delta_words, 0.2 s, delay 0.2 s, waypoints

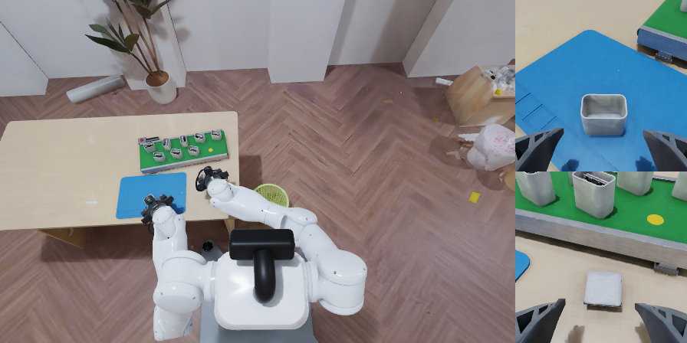R -229 1168 583, -37 63 68, 88 0 48, 57. L -455 1151 437, -54 64 54, 70 -1 71, 64. Camera 1227, -1 89 46, 100 1 0

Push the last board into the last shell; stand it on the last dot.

R left 1 down 5 away 3 tipaway 0 open 1 L left 3 down 5 away 2 tipaway 0 open 1
